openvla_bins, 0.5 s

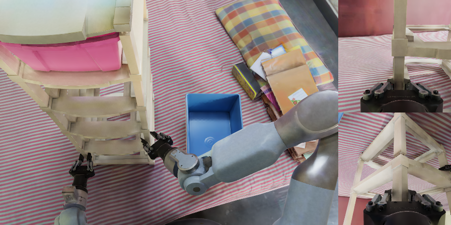R -82 83 1016, -52 -30 80, -76 59 -27, 34. L -327 151 1149, -2 -72 69, 100 -2 1, 19. Camera 1241, 0 -40 -91

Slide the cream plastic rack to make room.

129 121 130 127 126 119 69 130 128 127 127 125 117 29
